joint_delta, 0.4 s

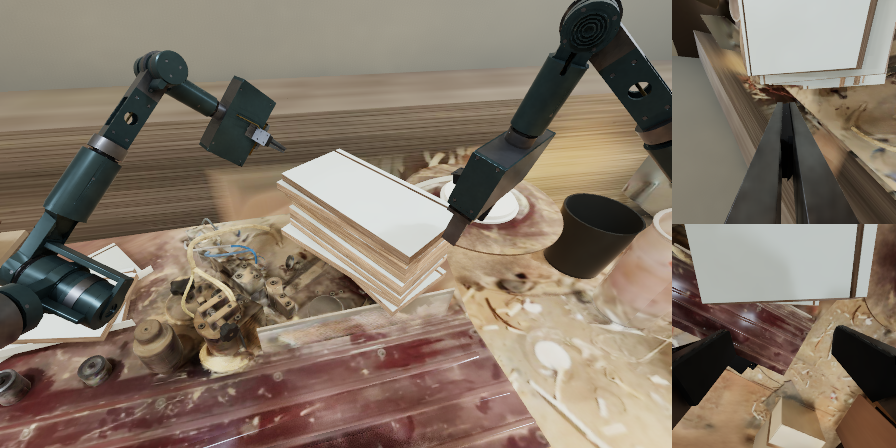R joints -8 66 42 -92 78 119 17, 506 -211 354, 13 12 -98, 68 -73 0, 80. L joints -152 -94 116 -68 -42 80 104, 780 135 350, 45 -58 -68, -47 50 -73, 0. Torso joints 56. Base. Camera 105 -1 684, 77 0 -64, 1 -100 0

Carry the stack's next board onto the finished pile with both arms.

R472496484496477470489500 L486456515600518430520500 B500500500
